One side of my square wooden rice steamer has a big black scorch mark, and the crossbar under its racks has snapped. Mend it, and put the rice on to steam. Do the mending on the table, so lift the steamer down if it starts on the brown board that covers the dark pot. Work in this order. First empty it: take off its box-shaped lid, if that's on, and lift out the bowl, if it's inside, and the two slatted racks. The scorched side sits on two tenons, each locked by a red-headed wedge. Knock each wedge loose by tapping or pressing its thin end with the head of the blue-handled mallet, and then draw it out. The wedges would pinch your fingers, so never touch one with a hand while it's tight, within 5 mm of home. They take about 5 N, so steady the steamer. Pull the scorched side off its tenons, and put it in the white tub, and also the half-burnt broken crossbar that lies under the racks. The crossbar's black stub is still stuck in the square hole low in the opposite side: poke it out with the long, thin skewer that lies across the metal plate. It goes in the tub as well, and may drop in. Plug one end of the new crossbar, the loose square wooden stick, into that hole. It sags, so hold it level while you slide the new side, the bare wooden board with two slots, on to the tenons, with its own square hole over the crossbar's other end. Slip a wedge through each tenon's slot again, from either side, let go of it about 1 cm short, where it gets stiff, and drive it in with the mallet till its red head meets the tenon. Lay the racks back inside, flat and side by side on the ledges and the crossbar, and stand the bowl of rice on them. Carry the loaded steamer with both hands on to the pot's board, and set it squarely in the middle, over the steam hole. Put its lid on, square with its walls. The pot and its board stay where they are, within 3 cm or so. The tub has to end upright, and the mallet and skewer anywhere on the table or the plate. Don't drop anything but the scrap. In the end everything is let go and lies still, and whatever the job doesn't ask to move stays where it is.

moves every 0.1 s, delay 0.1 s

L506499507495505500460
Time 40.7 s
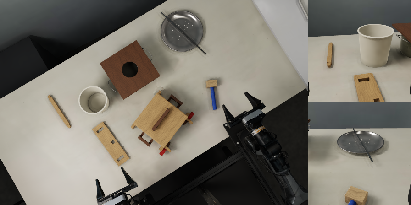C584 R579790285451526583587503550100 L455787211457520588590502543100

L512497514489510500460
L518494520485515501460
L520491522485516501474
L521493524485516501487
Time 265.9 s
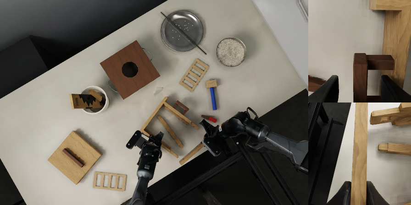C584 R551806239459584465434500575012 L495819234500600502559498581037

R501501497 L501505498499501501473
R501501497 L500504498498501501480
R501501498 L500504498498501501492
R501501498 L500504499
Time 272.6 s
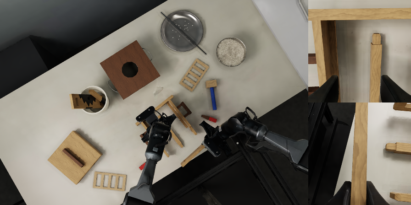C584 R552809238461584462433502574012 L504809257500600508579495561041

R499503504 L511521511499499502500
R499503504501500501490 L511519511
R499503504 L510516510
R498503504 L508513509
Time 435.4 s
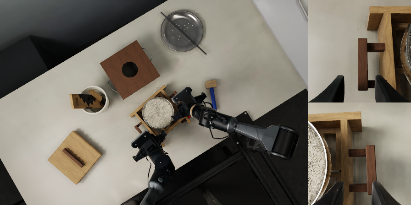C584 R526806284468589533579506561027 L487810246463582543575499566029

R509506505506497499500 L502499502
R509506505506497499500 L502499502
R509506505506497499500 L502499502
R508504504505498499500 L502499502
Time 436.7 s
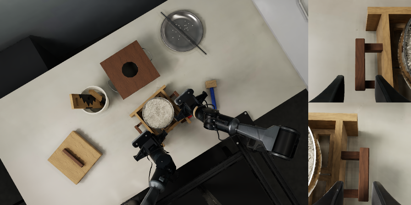C584 R528809285463585539575503566027 L488810246462582543575500566029

R507501501501500497500
R507501501501500497500
R506501501501500497500
R506500501501501497500
R507500501501500497500
R507500501501500497500
R508500500501500496500
R508501500501500496500
R508501501501500496500
R508501501501501496500
R508501501501501496500
R508501501501501497500
R508501501501501496500
R508501501501501496500
R508501501501501496500
R508501502501501496500
R508501502501501496500
R508501502501501496500
R508501502501501496500
R508501501501501496500
R506500501501501497500
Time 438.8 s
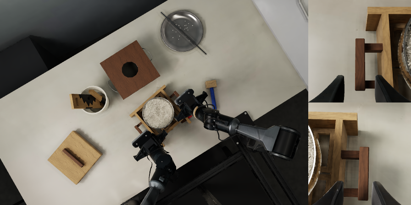C584 R528809285463585539575502566027 L488810246462582543575500566029

R506500501
R506500501
R506500502
R506500502
R506500502
R506500501
R506500501
R505500501
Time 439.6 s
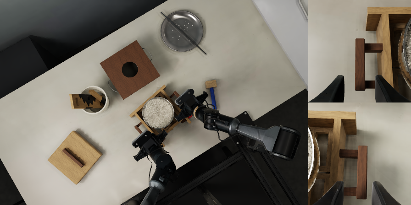C584 R528809285464585539575502566027 L488810246462582543575500566029

R504500501
R504500501
R504500501
R504500501
R504500501
R503500501
R503501501
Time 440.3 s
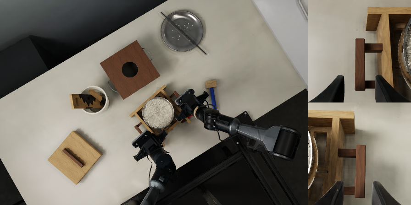C584 R529809285465585539575501566027 L488810247462582543575500566029

hold
hold
hold
R497510505 L495510504
R494518509 L491518508
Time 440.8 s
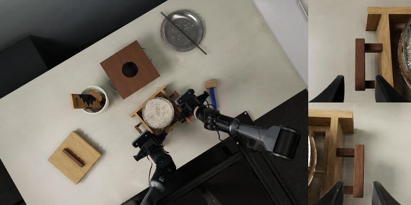C584 R529809286465585540575500566027 L488810247462582543575500566029

R492522510 L489522510
R492521511500499501500 L489522508
R494516509 L491517505
R495514507 L493514503
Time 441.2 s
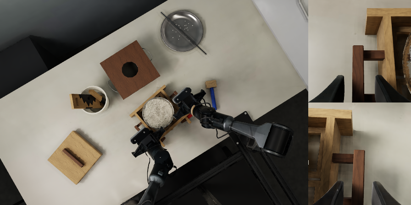C584 R527815288465585540574499567027 L485816250462582543575500566029

R496512506 L494513502
R496511505 L494512502
R497510505 L494511501
R497509505 L495510500
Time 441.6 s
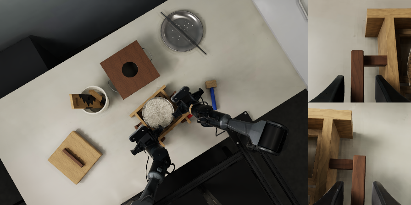C584 R526818290465585540574499567027 L484819252462582544575500566029

R498507504 L496508499
R498505504 L496507498
R498504503499501500480 L497506498499499499477
R499503502499501500480 L497505497499499499477
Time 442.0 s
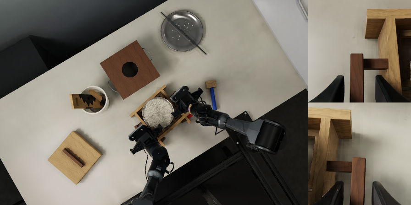C584 R525820290465585540574499567022 L483820253462582544575500566024

R499502502499501501491 L497504497499500499489
R499502503 L499504498
R499502502 L499504498
R499502502 L499504498
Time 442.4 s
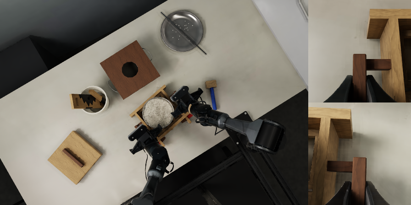C584 R525820290465585540575499567012 L483820252462582543575500566012

R499500501 L500502498
R499498499 L502500498
R499498499 L502500498
R499498499 L502500498
R499498499 L501500498
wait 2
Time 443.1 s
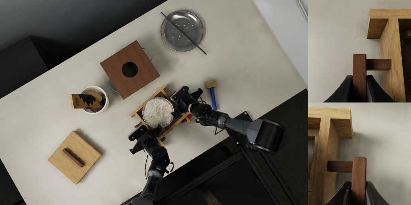C584 R525820290465585540575500567012 L483820252462582543575500566012

hold
hold
hold
hold
hold
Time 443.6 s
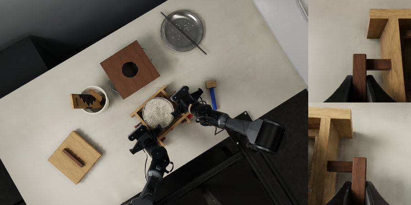C584 R525820290465585539575500566012 L483820252462582543575500566012

hold
hold
R498493503501500501490 L498494503501499501490
R496487506502500502490 L496487506502499502490
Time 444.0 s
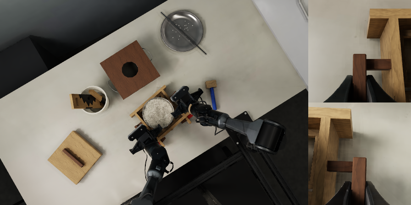C584 R526820290465585539575500566012 L483820252462582543575500566012

R496477506502499502490 L495477506502499502490
R495467507503499503490 L495467506503499502490
R493455508503499503490 L494455507503500503490
R492449509503500504490 L492448509503500504490
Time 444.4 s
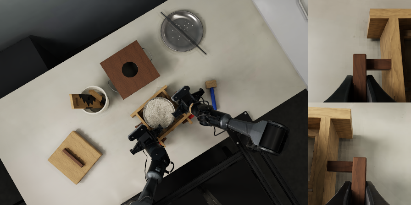C584 R526816290467586539575499566012 L484816252464583543576500565012

R492443511504501504490 L490441511504501504490
R492439511504502504490 L489438513504501504490
R490438515504502505490 L486436517504502505490
R488438518504502505490 L484436521505502505490
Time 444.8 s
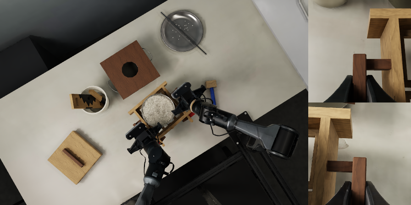C584 R525800292467585541576498565012 L482801255463582544576499565012

R482445525504502505490 L478443529505503505490
R478451531505503505490 L473449535505503505490
R474463535504503505490 L470461540505504505490
R473473537504503505490 L469471541504503505490
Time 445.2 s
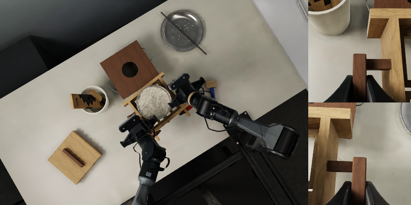C584 R521786298467583544578499562012 L476786263463580547578500562012

R477481533504502504490 L474480536504502504490
R478484533504502504490 L475484537504503504490
R477485535504502504490 L474485539505503504490
R478485533505502504490 L476485536505503503490
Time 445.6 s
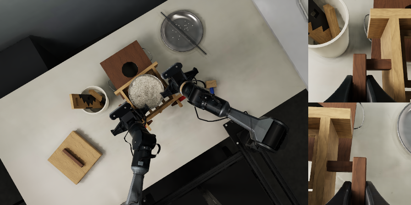C584 R514784308467583545580499560012 L468784273464580548580500560012

R477484534505502505490 L474484538505503504490
R476483536505502505490 L473483540506503504490
R477483534505502505490 L476483537506502504490
R477482535506502505490 L475482538506503504490
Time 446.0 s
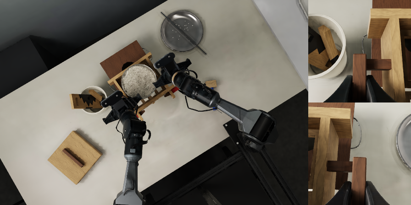C584 R507784317468583546581499558012 L461785284464580549581501558012

R476481536506502505490 L473481540506503504490
R478481534506502505490 L476481537506503504490
R478482535506501505490 L476482537506503503490
R477483536506501505490 L475483538506502503490
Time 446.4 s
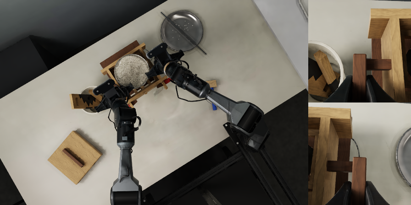C584 R501785326469583547583499556012 L454785294465579550583501556012

R479486534505500505490 L478486535506501503490
R481488530505500505490 L482488530506501503490
R487489521504499504490 L488490520505501502490
R492490513503499503490 L492490513504500502490
